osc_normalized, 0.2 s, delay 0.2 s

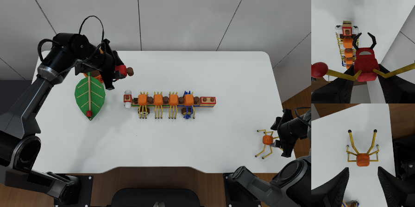R 156 -448 135, 1 1 -100, -96 28 -1, 58. L 365 109 261, 20 -42 -88, 98 12 16, 40. Camera -1 -1 854, 38 -1 -93, -2 -100 1

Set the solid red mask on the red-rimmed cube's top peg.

[0.000, 0.000, 0.000, 0.000, 0.000, 0.000, -0.18, -0.067, -0.002, -0.112, 0.029, 0.065, -0.045, 1.00]
